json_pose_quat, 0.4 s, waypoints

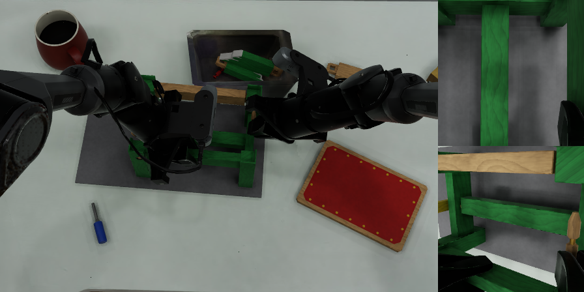R 379 -28 111, 16 59 -79, -7 -79 -61, 6. L 339 77 91, -4 -42 -90, -100 9 1, 14. Camera -23 23 955, 40 1 -92, 2 -100 0
{"right": {"position": [0.379, -0.028, 0.111], "rotation": [0.318, -0.944, 0.059, -0.064], "gripper": 0.006}, "left": {"position": [0.339, 0.077, 0.091], "rotation": [0.164, 0.661, -0.718, 0.145], "gripper": 0.014}}

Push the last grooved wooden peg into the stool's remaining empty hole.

{"right": {"position": [0.384, -0.022, 0.102], "rotation": [0.332, -0.939, 0.056, -0.072], "gripper": 0.000}, "left": {"position": [0.340, 0.077, 0.089], "rotation": [0.163, 0.661, -0.718, 0.144], "gripper": 0.000}}
